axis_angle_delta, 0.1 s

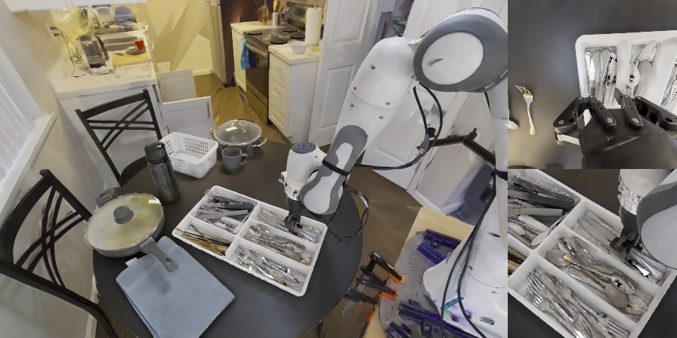R 469 37 45, -1 1 -100, -18 98 1, 49. Camera 194 559 793, 51 -57 -64, -76 -65 -2

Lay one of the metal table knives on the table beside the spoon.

position: 0.4 0.1 -1.6; rotation: -0.56 -0.45 -0.70 1.2; gripper: 4.8
